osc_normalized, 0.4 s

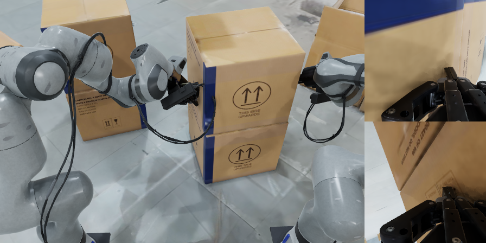R 579 -383 401, 50 64 -59, -53 76 38, 0. L 494 -41 390, 19 -52 -84, -8 84 -54, 0. Camera -450 0 1253, 70 1 -71, -2 -100 -4

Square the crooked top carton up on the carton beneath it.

[0.023, -0.150, -0.051, -0.031, 0.009, -0.031, 0.99, -0.020, 0.122, -0.081, 0.039, 0.031, 0.013, 1.00]
